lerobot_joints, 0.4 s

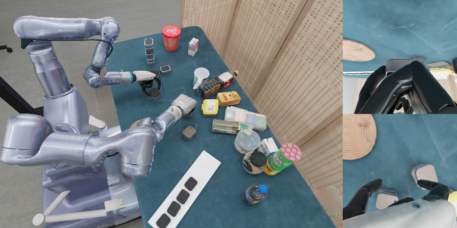R joints 69 -77 14 -91 -37 32 -37, 449 -31 120, -9 22 -97, 77 63 7, 60, tips 8 88 127, -2 137 145, -13 80 91, -31 83 85, -46 81 73. L joints -89 -99 5 -114 -23 102 -22, 373 138 86, 29 -63 -72, 91 42 0, 46, tips 13 93 120, 31 132 139, 33 73 86, 42 80 64, 58 79 56. Camera 252 -503 907, 17 50 -85, 95 -32 0
{"right_j1.pos": 68.5, "right_j2.pos": -77.3, "right_j3.pos": 13.9, "right_j4.pos": -91.2, "right_j5.pos": -37.0, "right_j6.pos": 32.5, "right_j7.pos": -36.9, "right_grip.pos": 58, "right_thumb_x.pos": 7.7, "right_thumb_y.pos": 88.0, "right_thumb_z.pos": 127.3, "right_index_x.pos": -2.1, "right_index_y.pos": 137.2, "right_index_z.pos": 145.0, "right_middle_x.pos": -13.3, "right_middle_y.pos": 80.2, "right_middle_z.pos": 91.4, "right_ring_x.pos": -30.9, "right_ring_y.pos": 83.2, "right_ring_z.pos": 84.9, "right_little_x.pos": -45.6, "right_little_y.pos": 81.5, "right_little_z.pos": 73.3, "left_j1.pos": -89.0, "left_j2.pos": -99.3, "left_j3.pos": 4.9, "left_j4.pos": -114.1, "left_j5.pos": -23.0, "left_j6.pos": 101.5, "left_j7.pos": -22.1, "left_grip.pos": 44, "left_thumb_x.pos": 12.8, "left_thumb_y.pos": 92.8, "left_thumb_z.pos": 120.0, "left_index_x.pos": 30.6, "left_index_y.pos": 131.8, "left_index_z.pos": 138.6, "left_middle_x.pos": 32.6, "left_middle_y.pos": 72.6, "left_middle_z.pos": 86.1, "left_ring_x.pos": 42.2, "left_ring_y.pos": 80.1, "left_ring_z.pos": 64.3, "left_little_x.pos": 57.5, "left_little_y.pos": 79.4, "left_little_z.pos": 56.4}

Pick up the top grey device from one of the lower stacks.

{"right_j1.pos": 74.8, "right_j2.pos": -81.1, "right_j3.pos": 9.1, "right_j4.pos": -90.0, "right_j5.pos": -33.3, "right_j6.pos": 39.1, "right_j7.pos": -45.8, "right_grip.pos": 65, "right_thumb_x.pos": 7.7, "right_thumb_y.pos": 88.3, "right_thumb_z.pos": 127.0, "right_index_x.pos": -2.1, "right_index_y.pos": 136.8, "right_index_z.pos": 144.9, "right_middle_x.pos": -13.3, "right_middle_y.pos": 80.2, "right_middle_z.pos": 91.3, "right_ring_x.pos": -30.9, "right_ring_y.pos": 83.2, "right_ring_z.pos": 84.9, "right_little_x.pos": -45.6, "right_little_y.pos": 81.5, "right_little_z.pos": 73.3, "left_j1.pos": -80.4, "left_j2.pos": -95.4, "left_j3.pos": 20.9, "left_j4.pos": -119.0, "left_j5.pos": -8.0, "left_j6.pos": 101.6, "left_j7.pos": -29.3, "left_grip.pos": 25, "left_thumb_x.pos": 12.8, "left_thumb_y.pos": 92.6, "left_thumb_z.pos": 120.2, "left_index_x.pos": 30.6, "left_index_y.pos": 131.8, "left_index_z.pos": 138.6, "left_middle_x.pos": 32.6, "left_middle_y.pos": 72.6, "left_middle_z.pos": 86.1, "left_ring_x.pos": 42.2, "left_ring_y.pos": 80.1, "left_ring_z.pos": 64.3, "left_little_x.pos": 57.5, "left_little_y.pos": 79.4, "left_little_z.pos": 56.4}
